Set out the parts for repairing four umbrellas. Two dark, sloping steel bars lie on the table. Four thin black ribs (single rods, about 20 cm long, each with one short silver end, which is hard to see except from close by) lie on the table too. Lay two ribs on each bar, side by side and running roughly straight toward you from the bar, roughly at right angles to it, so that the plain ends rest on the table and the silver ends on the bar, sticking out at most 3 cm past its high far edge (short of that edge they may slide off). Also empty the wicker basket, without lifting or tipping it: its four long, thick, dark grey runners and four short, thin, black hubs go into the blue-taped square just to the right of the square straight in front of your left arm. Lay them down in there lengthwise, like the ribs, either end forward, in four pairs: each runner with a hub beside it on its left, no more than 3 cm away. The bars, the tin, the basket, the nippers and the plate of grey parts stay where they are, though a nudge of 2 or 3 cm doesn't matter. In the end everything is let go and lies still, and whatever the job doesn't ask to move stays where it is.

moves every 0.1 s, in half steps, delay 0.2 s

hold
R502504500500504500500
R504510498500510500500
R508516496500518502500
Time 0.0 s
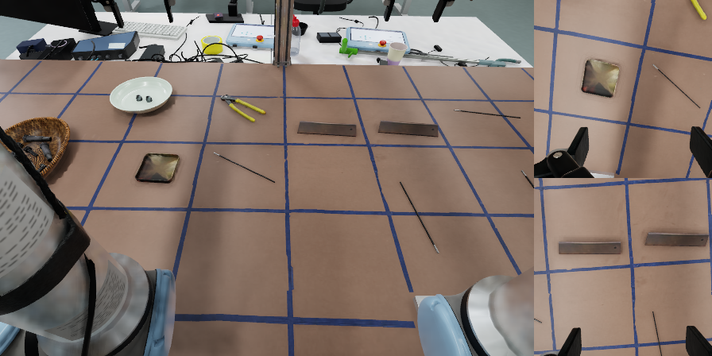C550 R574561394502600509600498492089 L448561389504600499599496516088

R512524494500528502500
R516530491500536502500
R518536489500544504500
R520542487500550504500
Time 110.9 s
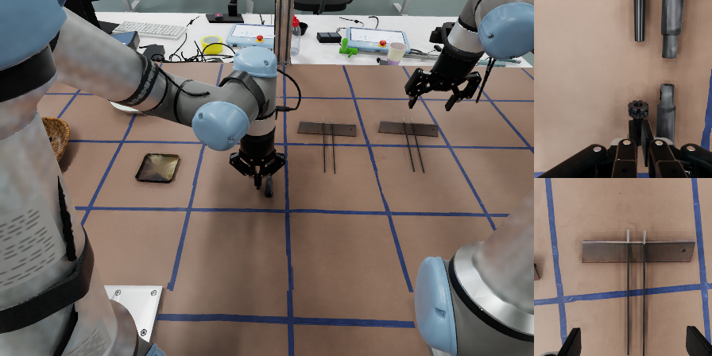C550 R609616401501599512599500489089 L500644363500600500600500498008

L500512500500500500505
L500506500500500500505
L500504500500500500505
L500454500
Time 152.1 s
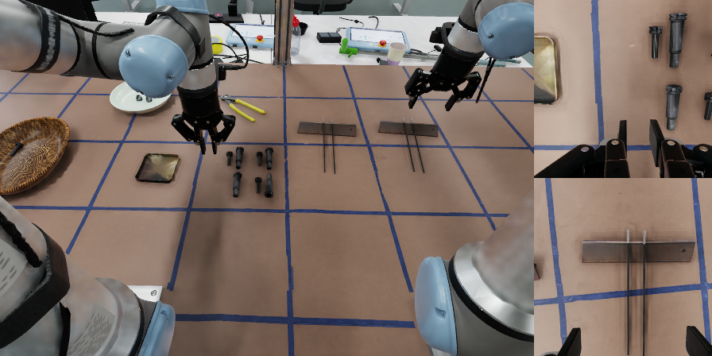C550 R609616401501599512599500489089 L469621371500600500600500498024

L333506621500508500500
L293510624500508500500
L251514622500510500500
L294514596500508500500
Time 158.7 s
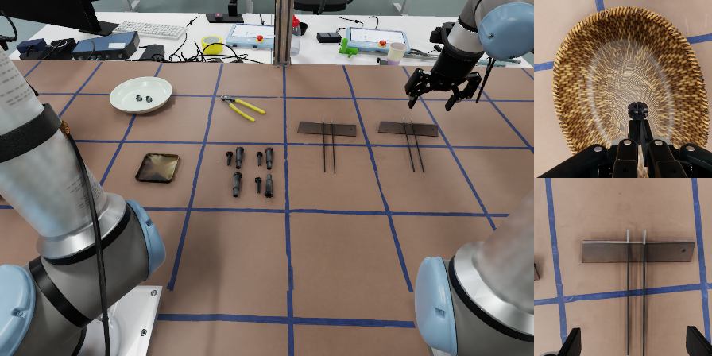C550 R609616401501599512599500489089 L343617392500600500598500481008

hold
L508502504
L537506515
L579512529500498500500
L634520543500496500500
L690528550500494500500
L742534552500492500500
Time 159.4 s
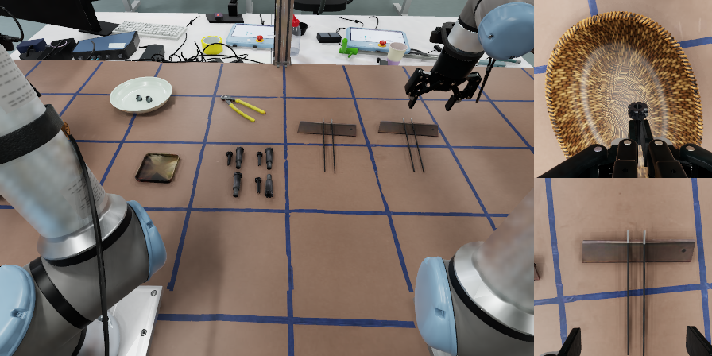C550 R609616401501599512599500489089 L352618395500600500598500481008

L702528538500492500500
L733532529500492500500
L765536513502490500500
L716530505502492500500
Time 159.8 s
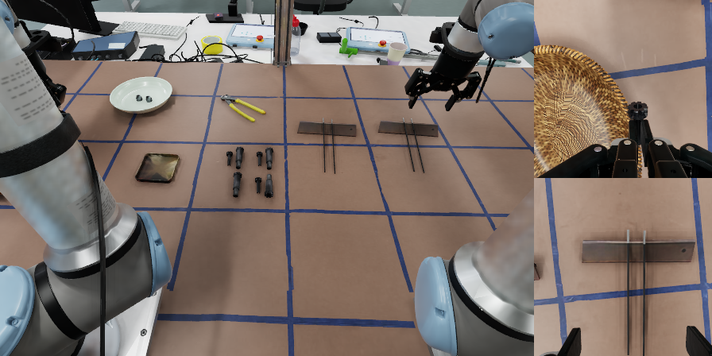C550 R609616401501599512599500489089 L375622400500600499599500484008

L752536488502492500500
L777540465500490500500
L723532465500492500500
L748536442500492500500
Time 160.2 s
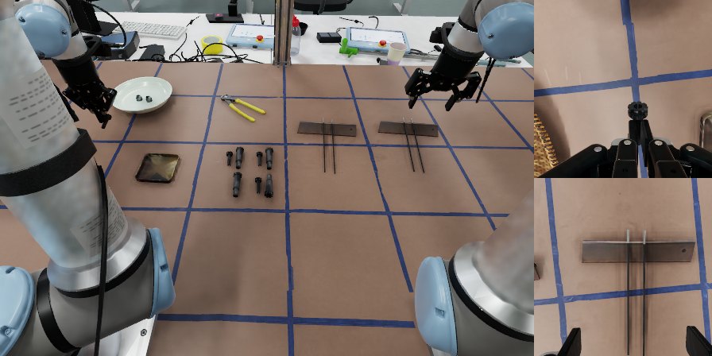C550 R609616401501599512599500489089 L404626401500600500599500488008

L759538416500490500500
L705532428500492500500
L716534403500492500500
L714536385500492500500
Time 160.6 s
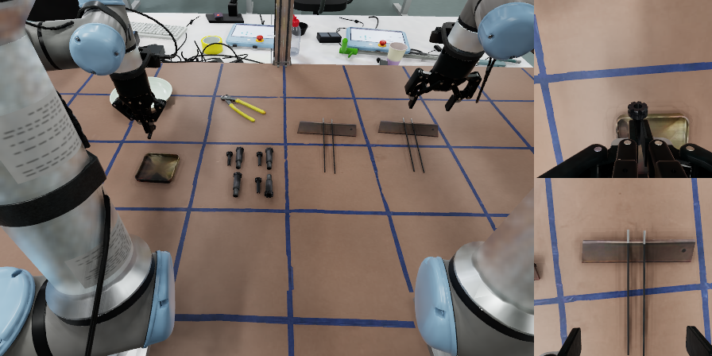C550 R609616401501599512599500489089 L435630394500600500600500491008

L717538365500492500500
L666530389500492500500
L650528386500492500500
L628524393500494500500
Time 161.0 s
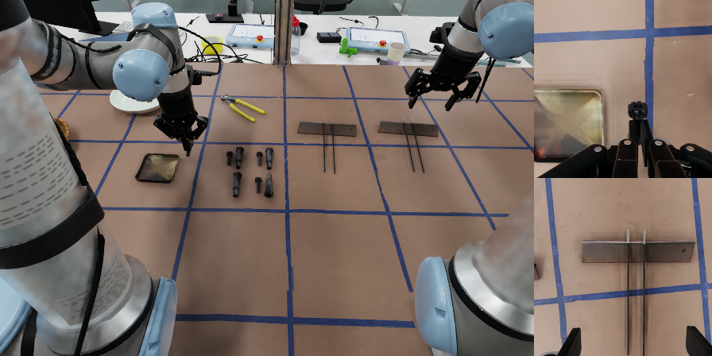C550 R609616401501599512599500489089 L460635380500600500600500495007

L610522400
L585516419500496500500
L556510444
L531506467
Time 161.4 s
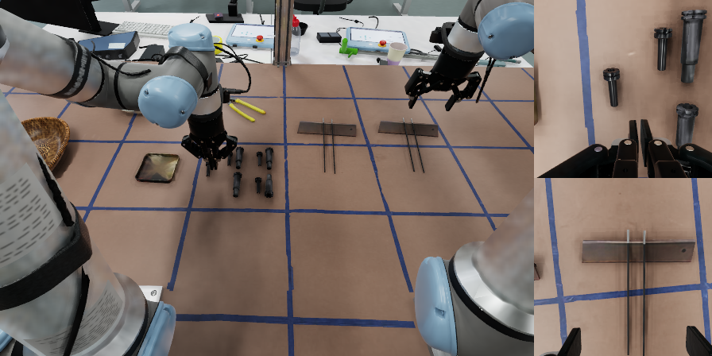C550 R609616401501599512599500489089 L475638368500600499600500497007

L515502483
L508502492
L504500496
hold
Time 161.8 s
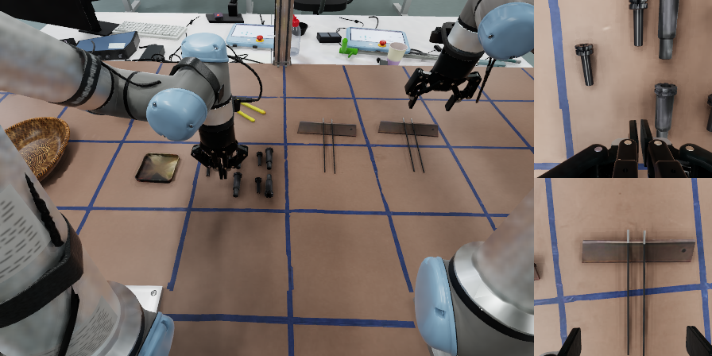C550 R609616401501599512599500489089 L479638364500600499600500498007

hold
hold
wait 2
L490500510500498500517
L483500519500498500517
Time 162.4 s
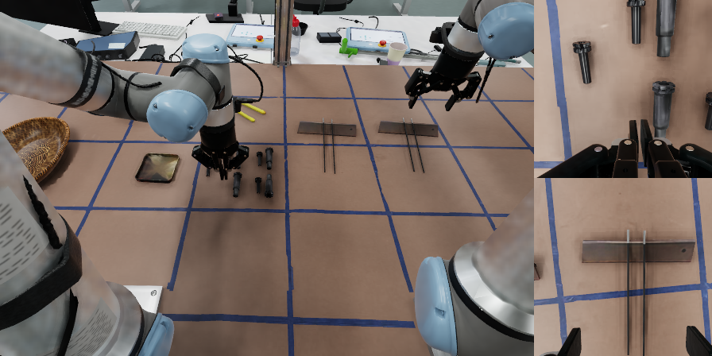C550 R609616401501599512599500489089 L479638364500600499600500498007

L475502527500496500517
L469502531500496500517
L469502533
L469502533
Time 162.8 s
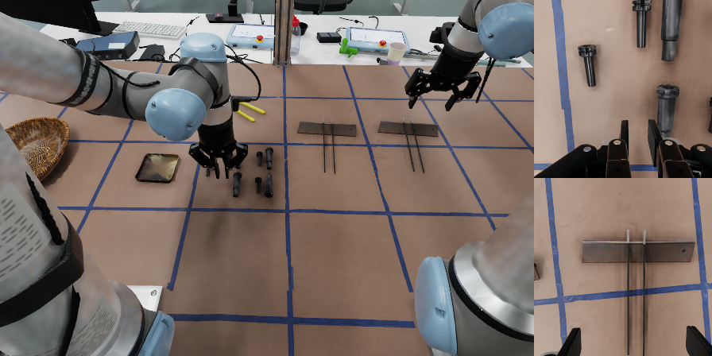C550 R609616401501599512599500489089 L477638366500600499600500499024

L471500531500496500500
L473500529
L475500527
L477500525
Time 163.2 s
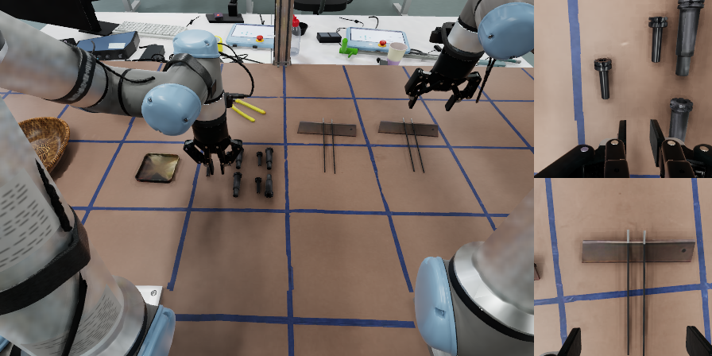C550 R609616401501599512599500489089 L473639369500600500600500501024

L479502521500498500500
L481502519
L483502517
L485500517500498500500
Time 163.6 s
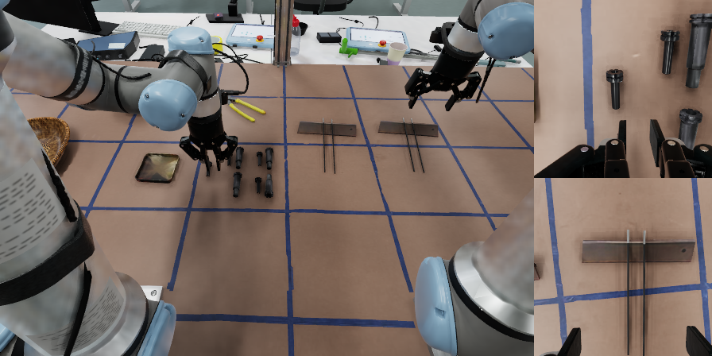C550 R609616401501599512599500489089 L471639372500600500600500502024

L487500517
L489500514
L489500514
L490500512500498502500
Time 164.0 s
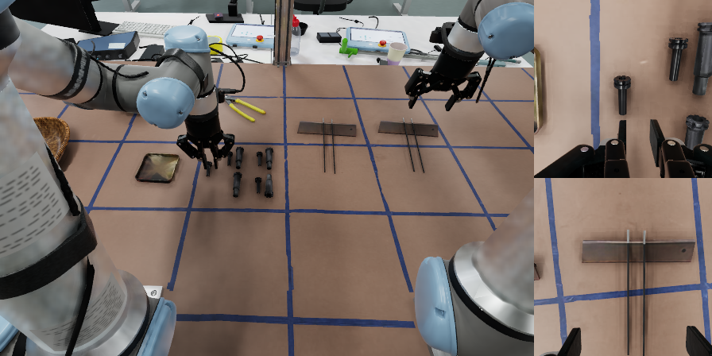C550 R609616401501599512599500489089 L469639374500600500600500502024

L490500510
L492500510
L492502508
L492502508
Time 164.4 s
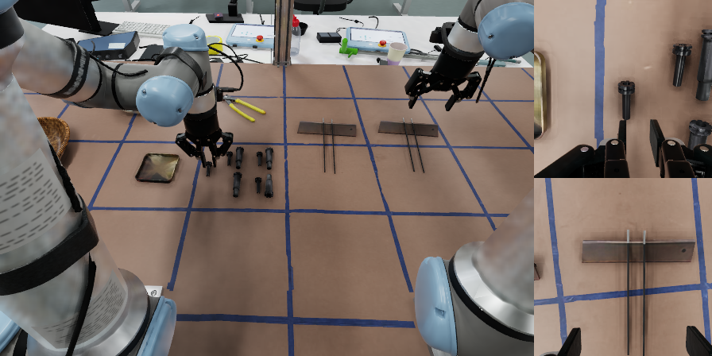C550 R609616401501599512599500489089 L468639375500600500600500503024

L492502508
L492500508
L492500508
L492500508
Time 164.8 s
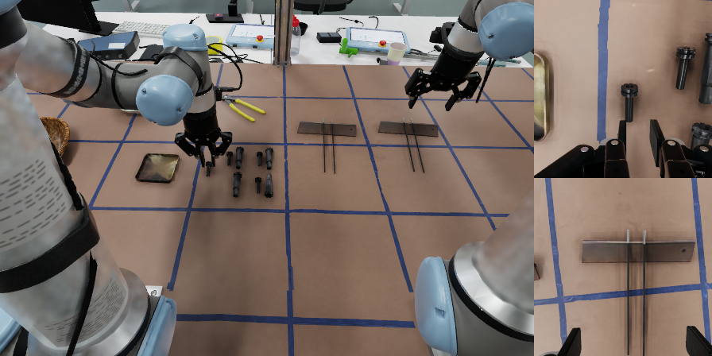C550 R609616401501599512599500489089 L468639375500600500600500503024

L492500508500498500500
L492500508
L492500508
L492500508
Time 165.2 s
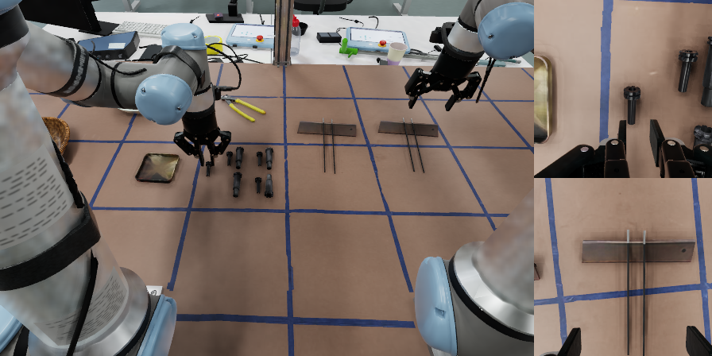C550 R609616401501599512599500489089 L467639376500600500600500504024

L494500506
L496500506
L498500504
hold
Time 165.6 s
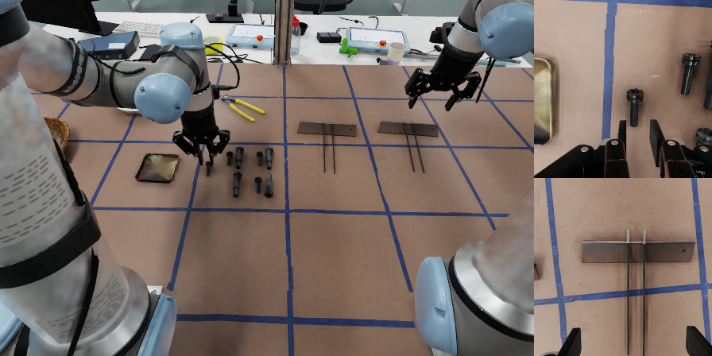C550 R609616401501599512599500489089 L466639377500600500600500504024

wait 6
L498512500
L498524500
L498536500500502500500
L498544498
L498546498500504500500
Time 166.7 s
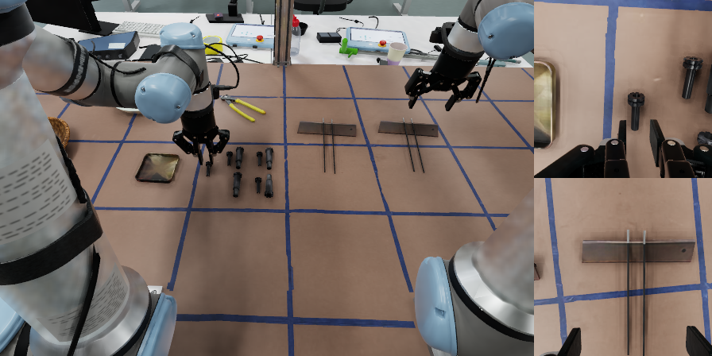C550 R609616401501599512599500489089 L466641377500600500600500504024

L498540498
L500532498
L500524498
L500516498500502500483
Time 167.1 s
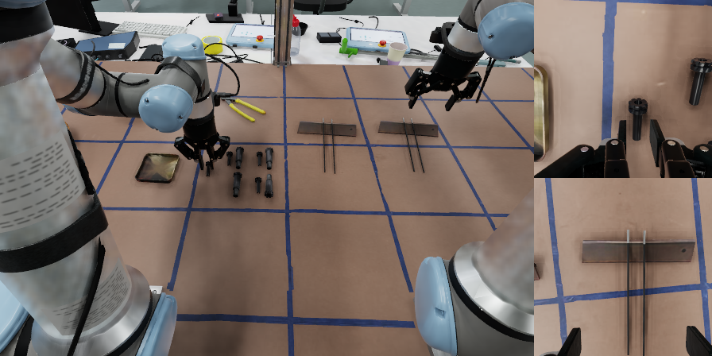C550 R609616401501599512599500489089 L466645377500600500600500503024

L500512498500500500483
L500508498500500500483
L500504498
L500478498
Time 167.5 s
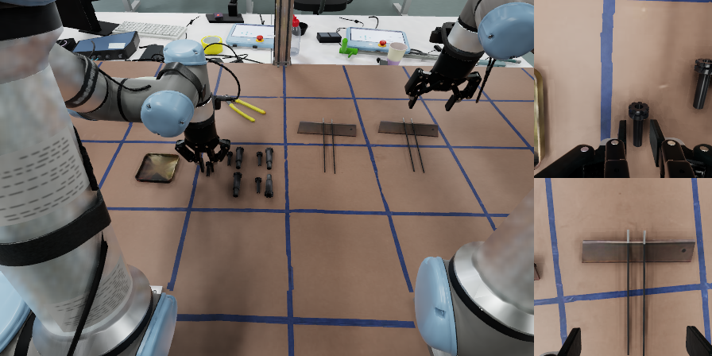C550 R609616401501599512599500489089 L466647377500600500600500502010

L500454498
L509446486
L521444479
L521458479
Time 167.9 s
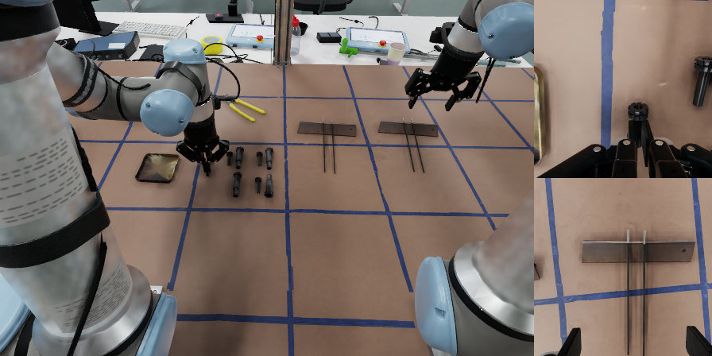C550 R609616401501599512599500489089 L466644377500600500600500502009

L517472483
L512484490
L506492494
L504496496
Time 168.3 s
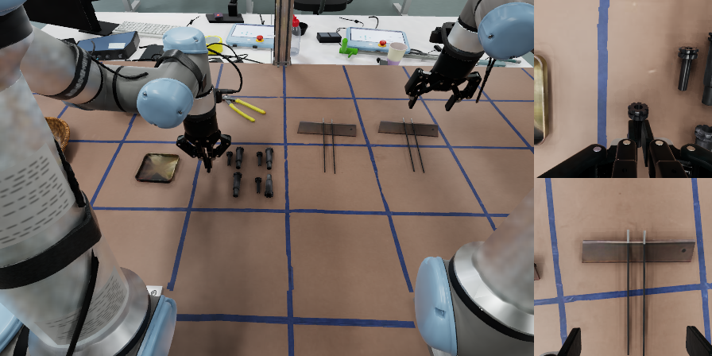C550 R609616401501599512599500489089 L468640375500600500600500502009

hold
hold
hold
hold
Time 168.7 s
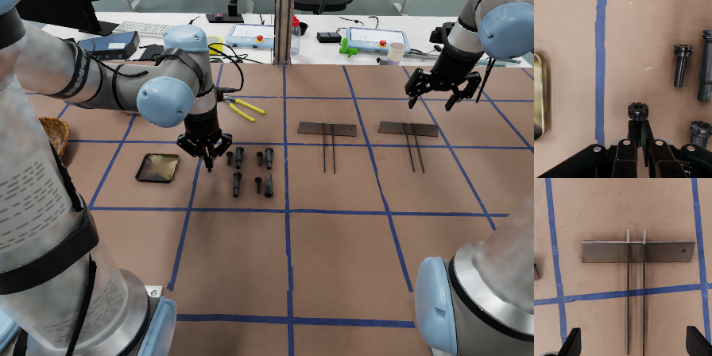C550 R609616401501599512599500489089 L468639374500600500600500502009

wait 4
L523500479500504500500
L564498437500508500500
L583498413500510500500
L573496423500508500500
L552496444
L529498467
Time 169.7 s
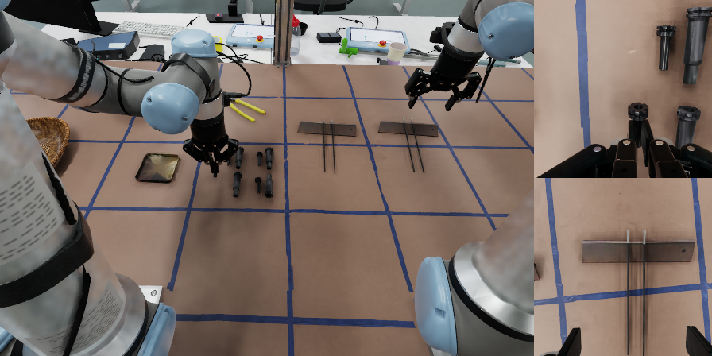C550 R609616401501599512599500489089 L475639367500600500600500499008

L513498483
L506498492
L504498496
hold
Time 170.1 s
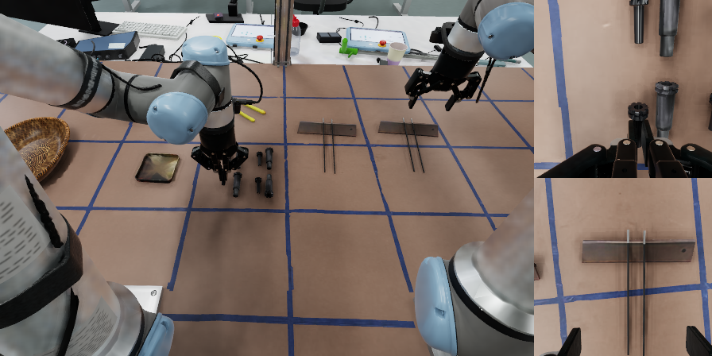C550 R609616401501599512599500489089 L479639363500600500600500498008

hold
hold
hold
hold
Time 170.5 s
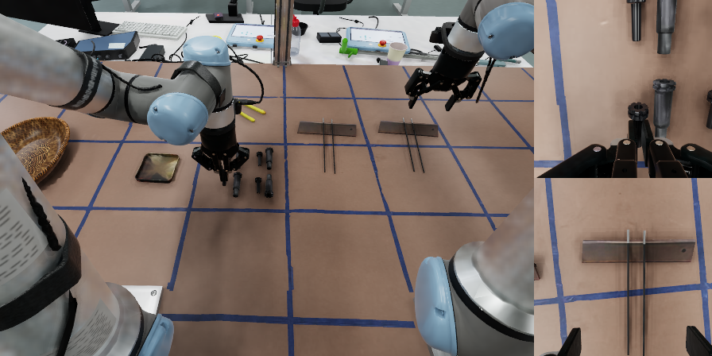C550 R609616401501599512599500489089 L479639363500600500600500498008

L498512502
L498524502
L498536502
L498544500
L498546500
L500538500
L500530500
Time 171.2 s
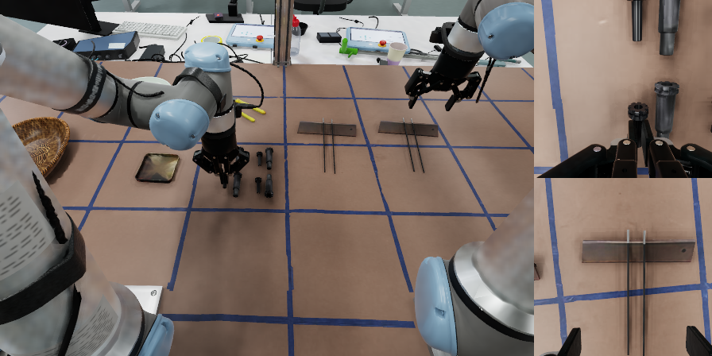C550 R609616401501599512599500489089 L479643363500600500600500498008

L500520500500500500505
L500514500500500500505
L500508500500500500505
L500506500500500500505
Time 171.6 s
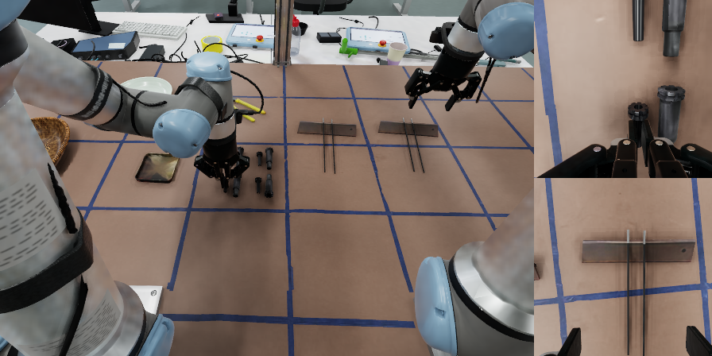C550 R609616401501599512599500489089 L479646363500600500600500498008

L500456500
L500408500
L500368500
L500344502
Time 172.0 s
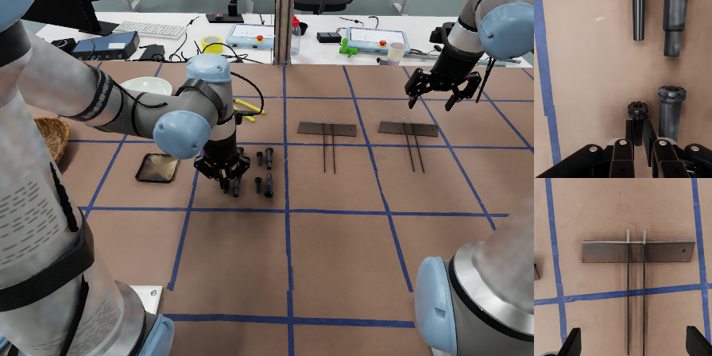C550 R609616401501599512599500489089 L479643363500600500600500498013

L500346500500500500540
L500354500500500500540
L500392500500500500540
L500428500500500500540
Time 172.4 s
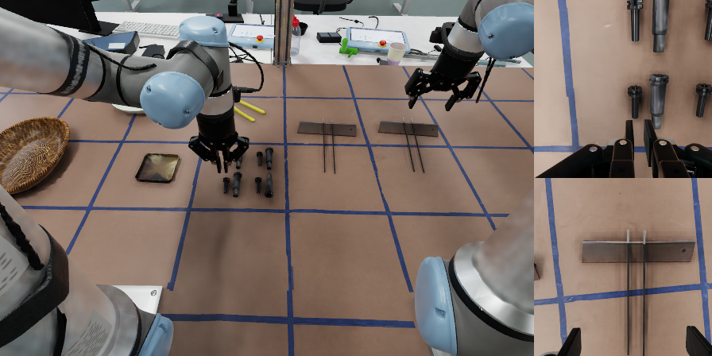C550 R609616401501599512599500489089 L479627363500600500600500498013

L500458500502500500540
L500478502502500500540
L500490502502500500535
L500498502500500500535
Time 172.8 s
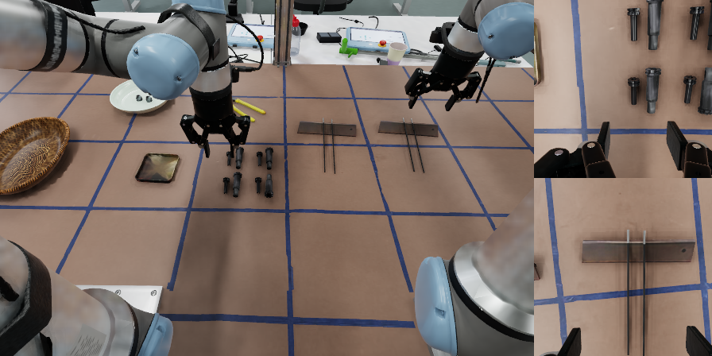C550 R609616401501599512599500489089 L479618363500600500600500498053

L500504502500500500522
L500508500500500500507
L500508500
L500508500
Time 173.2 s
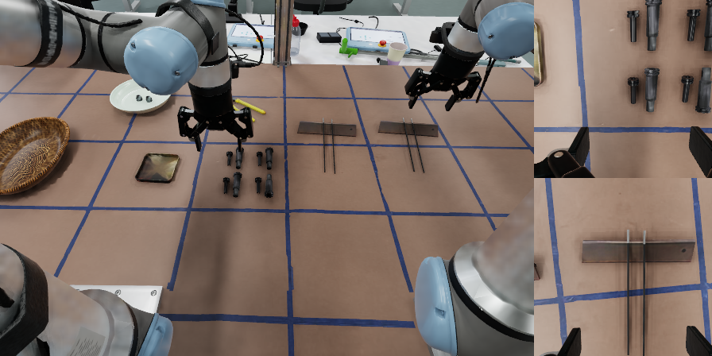C550 R609616401501599512599500489089 L479617363500600500600500498088

L498508498
L498506498
hold
hold
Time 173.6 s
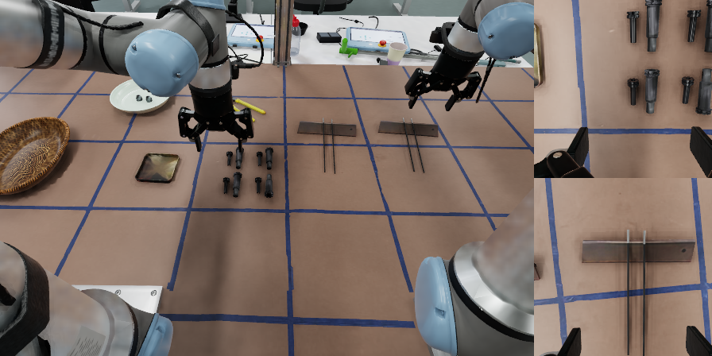C550 R609616401501599512599500489089 L479618363500600500600500498088

hold
hold
hold
hold
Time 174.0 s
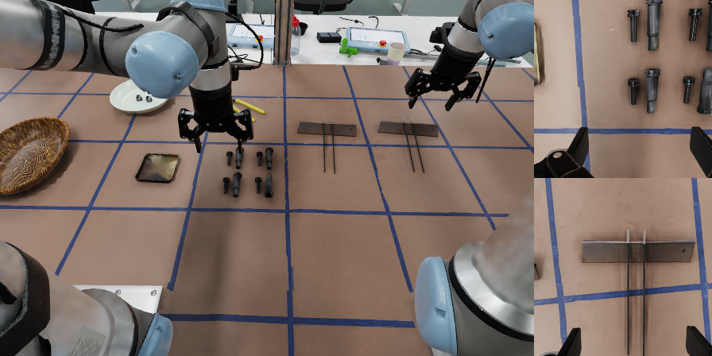C550 R609616401501599512599500489089 L479618363500600500600500498088

hold
hold
hold
hold
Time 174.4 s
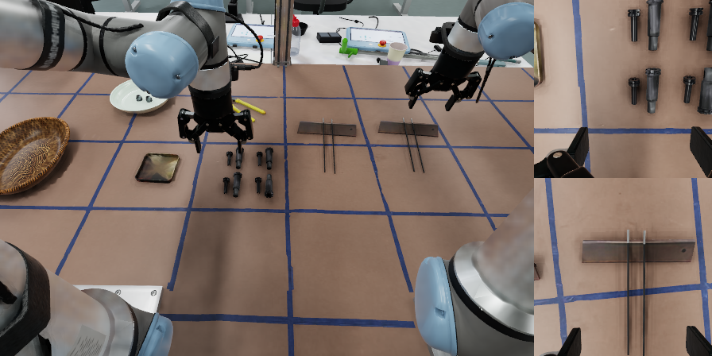C550 R609616401501599512599500489089 L479618363500600500600500498088

hold
hold
hold
hold
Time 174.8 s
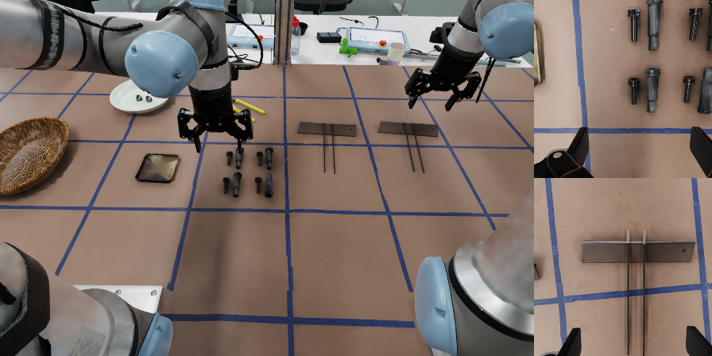C550 R609616401501599512599500489089 L479618363500600500600500498088

hold
hold
hold
hold
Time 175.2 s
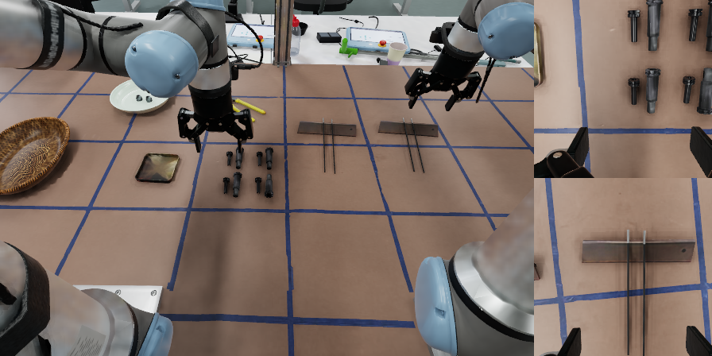C550 R609616401501599512599500489089 L479618363500600500600500498088

done
